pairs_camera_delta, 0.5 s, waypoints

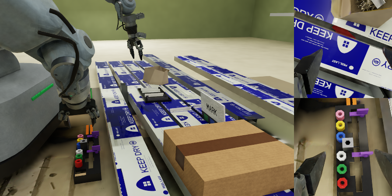R -198 83 682, -13 60 79, 97 -8 22, 64. L -56 -231 1323, 17 87 46, 61 27 -75, 77. Camera 448, 0 -94 -34

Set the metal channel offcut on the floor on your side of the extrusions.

R: position x=+0 y=+0 z=+0 rotation rx=-0.1 ry=+0.0 rz=+0.0 grip=-1 | L: position x=-86 y=+96 z=-155 rotation rx=+1.9 ry=+21.0 rz=+5.9 grip=+1
